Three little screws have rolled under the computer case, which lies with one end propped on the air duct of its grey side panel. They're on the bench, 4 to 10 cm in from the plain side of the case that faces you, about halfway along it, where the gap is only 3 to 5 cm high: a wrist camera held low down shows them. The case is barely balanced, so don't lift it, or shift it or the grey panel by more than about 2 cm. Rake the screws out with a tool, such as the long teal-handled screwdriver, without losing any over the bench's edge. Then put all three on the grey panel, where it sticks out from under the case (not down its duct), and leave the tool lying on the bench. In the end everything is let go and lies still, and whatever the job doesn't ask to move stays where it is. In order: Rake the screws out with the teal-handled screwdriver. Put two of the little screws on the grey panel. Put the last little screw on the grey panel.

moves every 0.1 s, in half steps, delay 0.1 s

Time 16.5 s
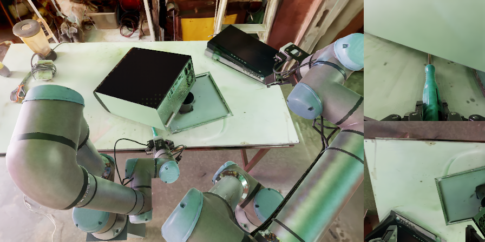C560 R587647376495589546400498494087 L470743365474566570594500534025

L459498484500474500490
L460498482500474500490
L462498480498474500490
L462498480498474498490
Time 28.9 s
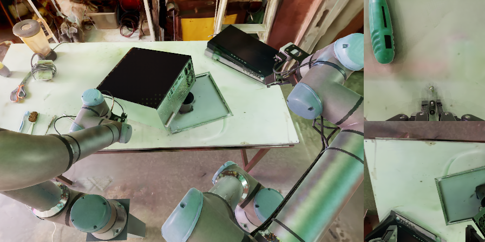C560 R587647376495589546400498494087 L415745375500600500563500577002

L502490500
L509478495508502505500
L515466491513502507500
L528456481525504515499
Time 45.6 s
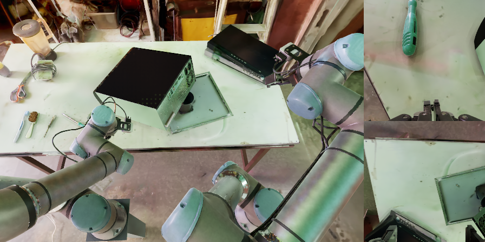C560 R587647376495589546400498494087 L418732369478593530549484586006

L514480477519500514494
L507490487511500509494
L503496492506500505494
L498498496
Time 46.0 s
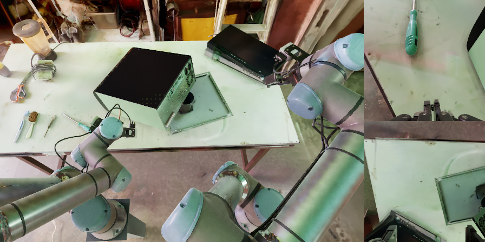C560 R587647376495589546400498494087 L420730366473589537550480584006

hold
hold
hold
hold
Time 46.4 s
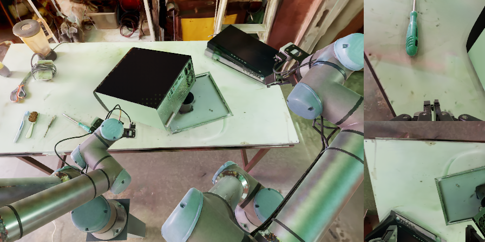C560 R587647376495589546400498494087 L420730366472589537550480584006

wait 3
L516502506500504500495
L559504516502518502495
L620506526504538504495
L690508531507560507494
L749512525509578507495
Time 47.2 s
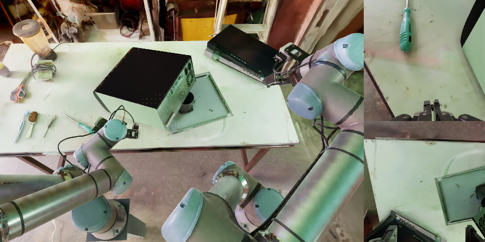C560 R587647376495589546400498494087 L428731368475588540558481579006

L710510515507566507494
L732514495507572507494
L734516475509572507495
L729516461510570505495
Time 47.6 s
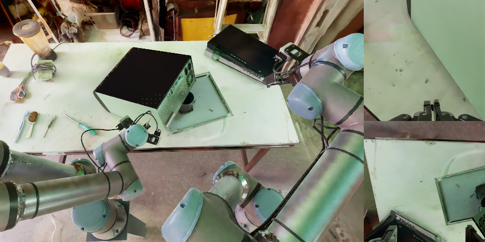C560 R587647376495589546400498494087 L456732370486586549580481557006

L693514459508558505495
L636510467506540503494
L583506478504524502495
L546502487502514500495
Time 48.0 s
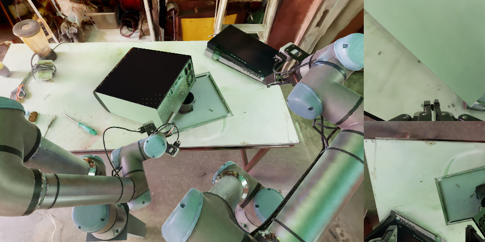C560 R587647376495589546400498494087 L477734365495584554591481538006

L523500494500506500495
L512498497
L508498499
L506498499
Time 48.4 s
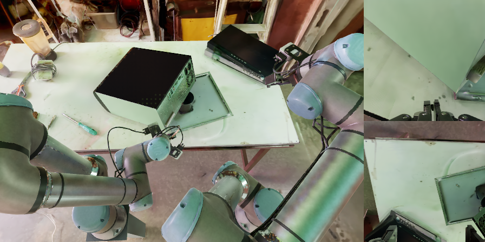C560 R587647376495589546400498494087 L479734365497584554592481535006

hold
hold
hold
L506500503500498498495
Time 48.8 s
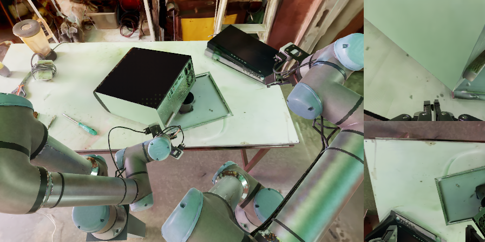C560 R587647376495589546400498494087 L480734364497584554592481535006

L531498513496492496495
L565496529491482489494
L607494551484470482495
L643498577478458478495
L672504604473448471495
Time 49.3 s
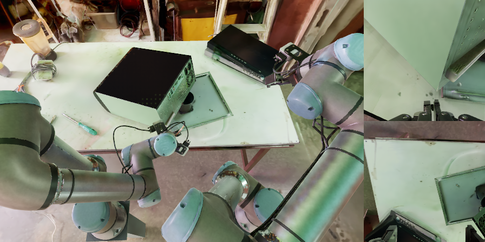C560 R587647376495589546400498494087 L489733368497587550587478543006

L690516630469440469495
L694528652467436467495
L686542670467434467495
L667550676469436467494
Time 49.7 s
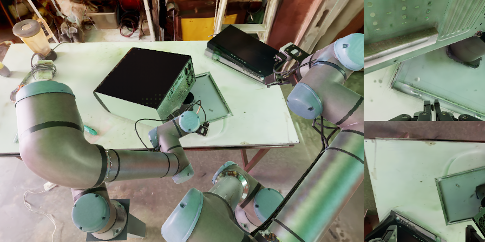C560 R587647376495589546400498494087 L512735383498593537571475566006

L640556671471442471495
L610554650476450476495
L575544616482462482495
L547532577489476487495
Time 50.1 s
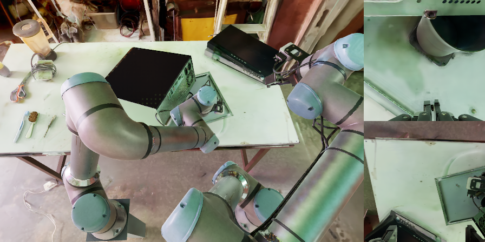C560 R587647376495589546400498494087 L529741402502596526550476583006

L523520547493486493495
L510512525496492496495
L503506512
L499504506
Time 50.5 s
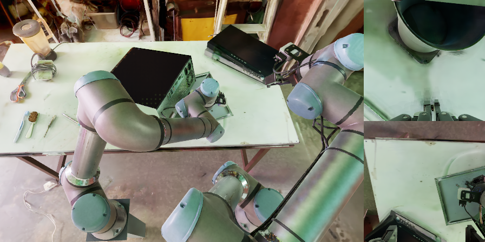C560 R587647376495589546400498494087 L532743408504597524544477587006

L498502504
hold
hold
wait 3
L500500500500502500540
